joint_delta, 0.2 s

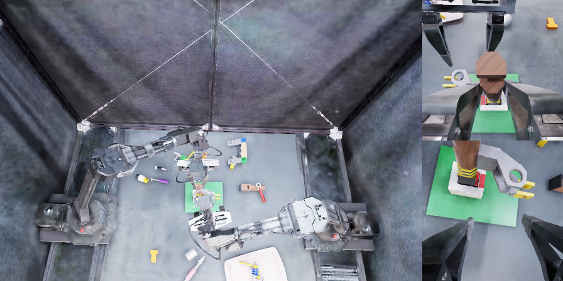R joints 11 31 -5 -40 78 100, 41 -8 87, 65 -1 -76, 20 -96 19, 59. L joints 32 31 -14 -40 97 124, 110 41 150, -72 -4 -70, -4 100 -2, 23. Camera -214 17 1256, 43 -1 -90, 2 -100 3

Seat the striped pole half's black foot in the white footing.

L498504504507492501477
